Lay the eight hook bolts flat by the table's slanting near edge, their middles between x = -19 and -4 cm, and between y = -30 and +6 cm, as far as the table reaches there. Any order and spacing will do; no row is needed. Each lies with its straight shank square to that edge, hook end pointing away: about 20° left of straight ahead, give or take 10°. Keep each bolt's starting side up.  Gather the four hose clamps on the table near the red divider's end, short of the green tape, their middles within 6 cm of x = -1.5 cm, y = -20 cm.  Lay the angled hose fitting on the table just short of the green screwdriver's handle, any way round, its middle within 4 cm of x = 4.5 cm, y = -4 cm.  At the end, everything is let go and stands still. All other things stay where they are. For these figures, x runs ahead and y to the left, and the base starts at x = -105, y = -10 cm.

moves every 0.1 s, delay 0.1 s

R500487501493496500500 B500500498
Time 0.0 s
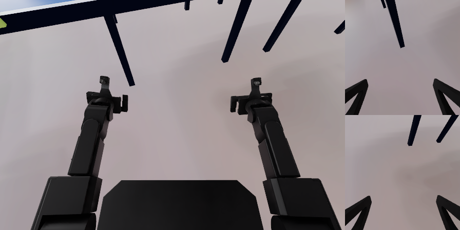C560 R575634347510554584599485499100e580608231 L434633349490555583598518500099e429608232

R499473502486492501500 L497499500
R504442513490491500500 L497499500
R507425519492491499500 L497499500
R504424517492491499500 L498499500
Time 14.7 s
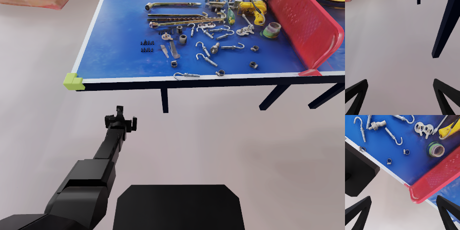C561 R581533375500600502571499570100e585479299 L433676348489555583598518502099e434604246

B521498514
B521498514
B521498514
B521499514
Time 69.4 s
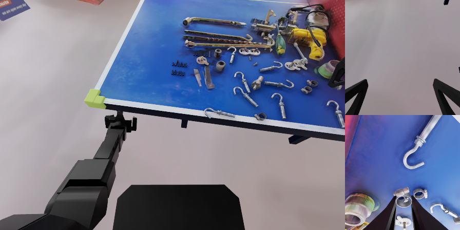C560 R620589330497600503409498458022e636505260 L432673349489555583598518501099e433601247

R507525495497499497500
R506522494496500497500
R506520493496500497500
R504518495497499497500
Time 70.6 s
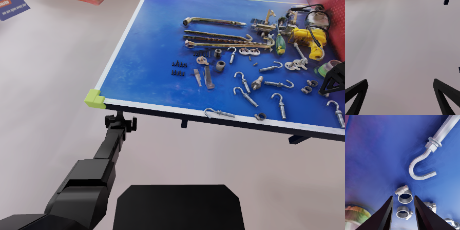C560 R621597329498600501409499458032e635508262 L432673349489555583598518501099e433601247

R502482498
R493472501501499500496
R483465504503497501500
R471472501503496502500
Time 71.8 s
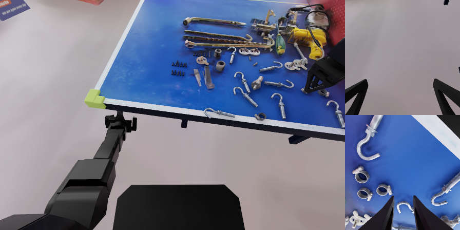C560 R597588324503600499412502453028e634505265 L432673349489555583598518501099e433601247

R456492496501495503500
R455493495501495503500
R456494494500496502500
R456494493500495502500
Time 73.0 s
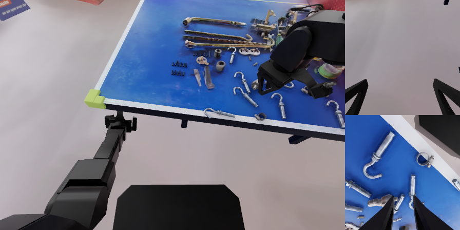C560 R562586322501600501416501446028e622506283 L432673349489555583598518501099e433601247

R492500495
R496500498
R498502498
R498504498
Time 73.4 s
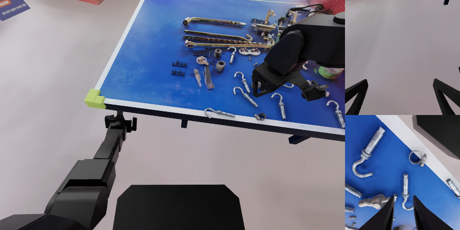C560 R560587321500600501417501445028e620506285 L432673349489555583598518501099e433601247

R498504498
R498503497
R499503497
R499502497
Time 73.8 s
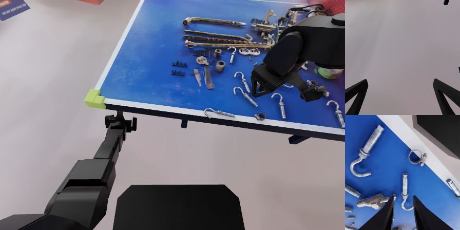C560 R560588321500600501417501444028e620506285 L432673349489555583598518501099e433601247

R499502497
R499502497
R499502497
R499501498
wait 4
R500509499
R499518498
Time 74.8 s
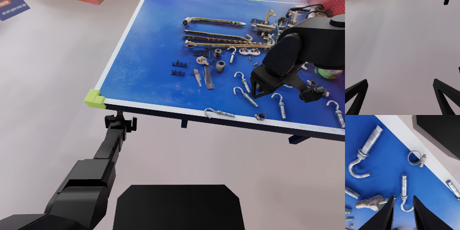C560 R559590320499600501417500444028e619507286 L432673349489555583598518501099e433601247

R501521498
R501518501
R502511504
R503508504
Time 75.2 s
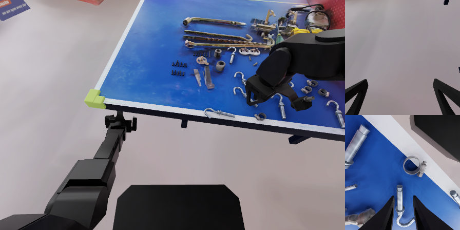C560 R558597319499600498417498445028e618510287 L432673349489555583598518501099e433601247

R503506504
R503506505
R502503504502500499472
R502502504501500499472
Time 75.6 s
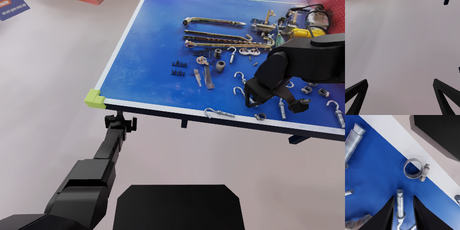C560 R559598320500600499416499446014e618511288 L432673349489555583598518501099e433601247

R501501501501499500486
R502500502501499500492
R501500501501499500492
R501499501501499499492
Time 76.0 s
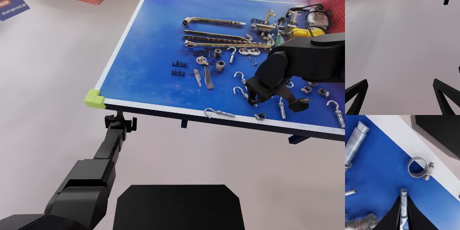C560 R560602320499600499416499446009e618515287 L432677349489555583598518501099e433605247

R501487500
R501475501
R500464503
R498458507504499502492
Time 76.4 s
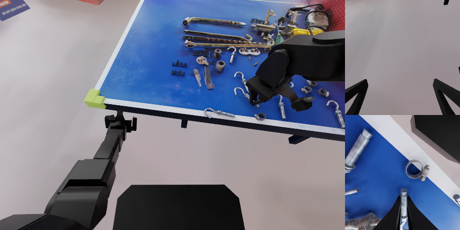C560 R560598318502600497417500444009e619513287 L432677349489555583598518501099e433605247

R499470506503500502492
R500482507503501501492
R499490504
R498490505503500501492
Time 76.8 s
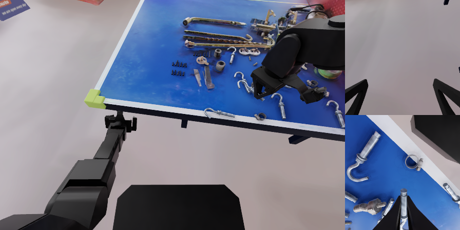C560 R560589319501600497417500444009e619506286 L432673349489555583598518501099e433601247

R499490505503500501492
R498490504
R499491505
R500494503
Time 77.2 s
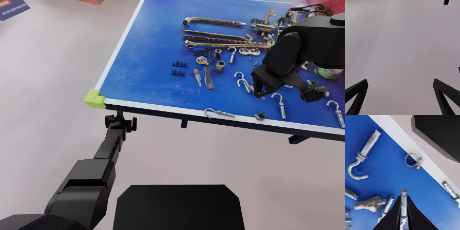C560 R559587320501600499417500444009e619505286 L432673349489555583598518501099e433601247

R501497501
R501498500
R500498501
hold
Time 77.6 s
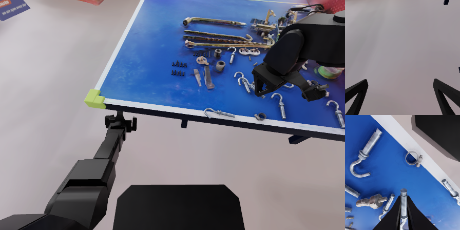C560 R559586320500600499417500444009e620505285 L432673349489555583598518501099e433601247

hold
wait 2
R510500497500507500492
R520500493500515500492
R530500487499516501492
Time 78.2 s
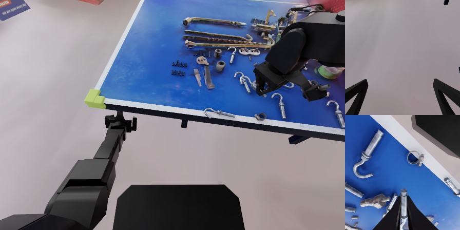C560 R563586320501600501411501454009e622505282 L432673349489555583598518501099e433601247

R532501484499514501492
R528502485499512500492
R527503485499511501492
R529503484498512501492
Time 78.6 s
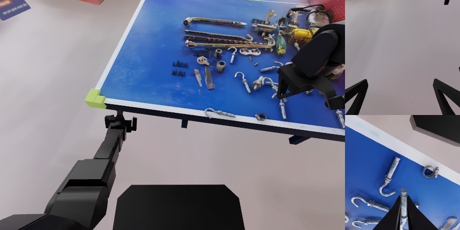C560 R575585315500600501405500470009e630505272 L432673349489555583598518501099e433601247

R528503485498512500492
R526505487499513500492
R525508485499515501492
R524512486498518501492
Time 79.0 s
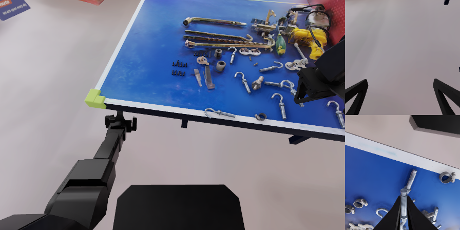C560 R587585312500600503400500490009e635505263 L432673349489555583598518501099e433601247

R520518486497519500492
R511522489497515500492
R506522492497512500492
R504521495497507500492
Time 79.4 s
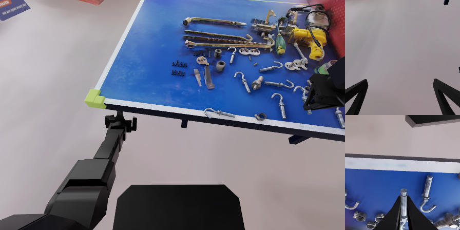C560 R593591308499600502401499514009e637507259 L432673349489555583598518501099e433601247

R502520497497502500492
R502517496
R500515496
R499514496
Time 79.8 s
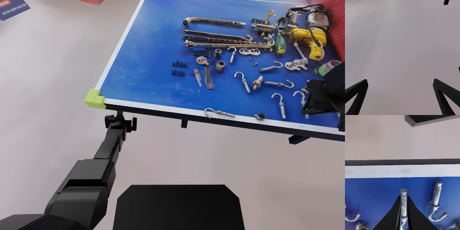C560 R594595308500600502401499516009e637509259 L432673349489555583598518501099e433601247

R499513497
R500510497498500500514
R500508496498500500511
R500508495497501500509
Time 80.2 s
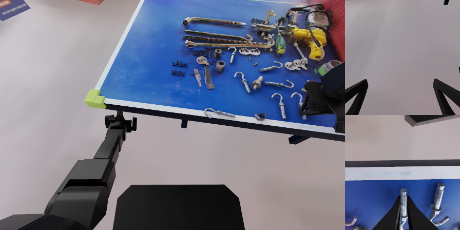C560 R594596308500600502401499516018e637510260 L432673349489555583598518501099e433601247

R500508495
R500508496
R500505498
R500492499
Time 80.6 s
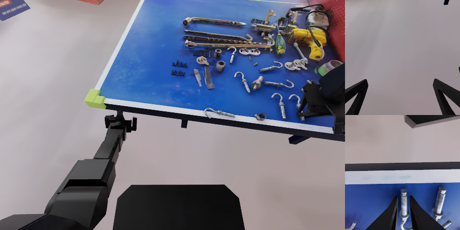C560 R594598308499600501401499516018e637510260 L432673349489555583598518501099e433601247

R500480498
R495472502502506500526
R489467506504512500526
R476473503503513501515
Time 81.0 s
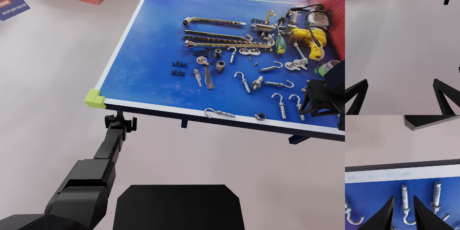C560 R593591306500600497404501529042e636510262 L432673349489555583598518501099e433601247

R469478505503513500500
R458487504502510501500
R457497499501511502500
R459500498501512502500
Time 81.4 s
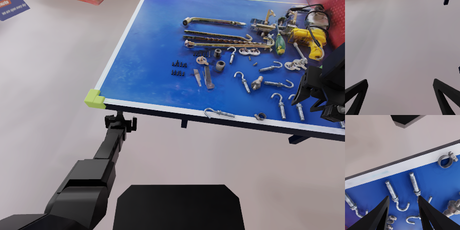C560 R580591305499600497413501550044e633517268 L432677349489555583598518501099e433605247

R469496508503511500500
R484493514503512498500
R488494515503512498500e486471519
R490498506500511499500e487466516
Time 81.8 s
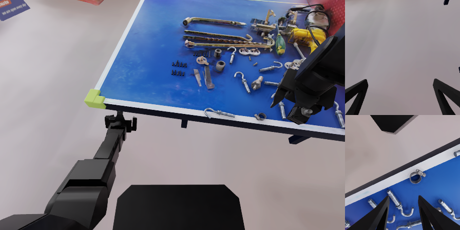C560 R568586306496600500422497562044e628514276 L432673349489555583598518501099e433601247

R496498502500507496500
R495499501500505497500
R495498502500503499500
R499500504
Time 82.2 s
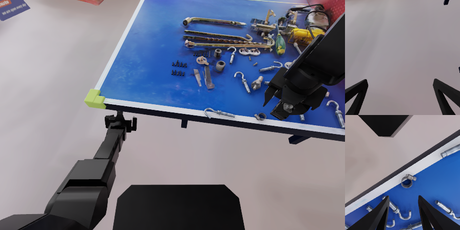C560 R564586306498600500427499568044e624507280 L432673349489555583598518501099e433601247

R502503503
R503506502e497494503
R503508501e496494504
R506505502502499497500
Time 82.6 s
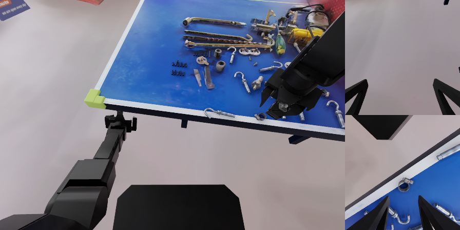C560 R564589305497600497428500570044e623507281 L432673349489555583598518501099e433601247

R503498505503499498500
R503497504502499498500
R503497504502499498500
R502497504
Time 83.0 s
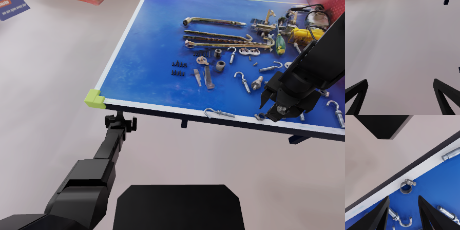C560 R564590305498600498428500570044e623506282 L432673349489555583598518501099e433601247

R502497504
R501498503
R501499502
hold
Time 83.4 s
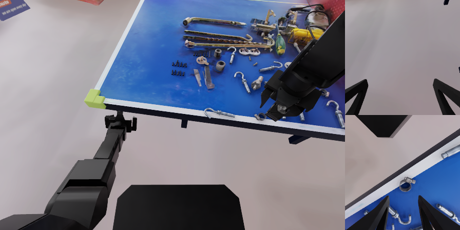C560 R565589306499600499428499569044e623506282 L432673349489555583598518501099e433601247

hold
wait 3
R500508500500507500500
R499517500500514500500
R499521494497517501500
